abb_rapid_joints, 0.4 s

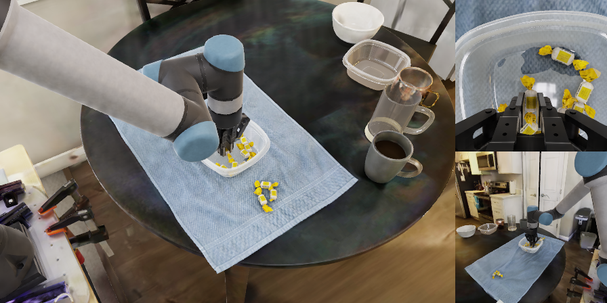R joints -197 -67 115 -138 -90 -107, 547 -22 40, 0 0 -100, 100 0 0, 13. Camera 219 -508 768, 35 51 -79, 82 -57 0
MoveAbsJ [-196.6,-66.5,114.8,-138.1,-89.9,-106.7], vmax, fine, tool0;
g_MoveTo 13.2;

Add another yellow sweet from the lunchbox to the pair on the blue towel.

MoveAbsJ [-193.8,-73.4,111.2,-128.0,-89.9,-103.9], vmax, fine, tool0;
g_MoveTo 0.0;
